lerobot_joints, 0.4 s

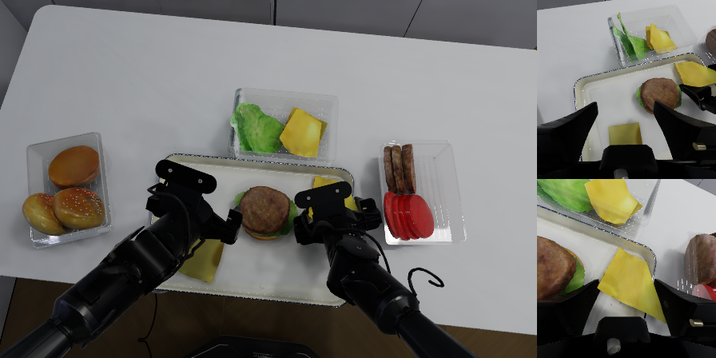R joints 42 103 -56 -50 25 61, 359 -91 31, 59 3 -81, 31 -93 18, 90. L joints -32 83 -52 16 28 -31, 330 124 98, 56 -15 -81, -24 -97 1, 93. Camera 156 11 759, 33 3 -95, 11 -99 1
{"right_j1.pos": 41.7, "right_j2.pos": 103.0, "right_j3.pos": -55.8, "right_j4.pos": -50.3, "right_j5.pos": 25.3, "right_j6.pos": 60.9, "right_grip.pos": 90, "left_j1.pos": -32.4, "left_j2.pos": 83.3, "left_j3.pos": -51.6, "left_j4.pos": 16.4, "left_j5.pos": 28.0, "left_j6.pos": -31.1, "left_grip.pos": 93}

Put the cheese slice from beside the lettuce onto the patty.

{"right_j1.pos": 41.7, "right_j2.pos": 103.0, "right_j3.pos": -55.8, "right_j4.pos": -50.3, "right_j5.pos": 25.3, "right_j6.pos": 60.9, "right_grip.pos": 87, "left_j1.pos": -36.2, "left_j2.pos": 77.3, "left_j3.pos": -41.4, "left_j4.pos": 24.4, "left_j5.pos": 25.6, "left_j6.pos": -42.0, "left_grip.pos": 94}
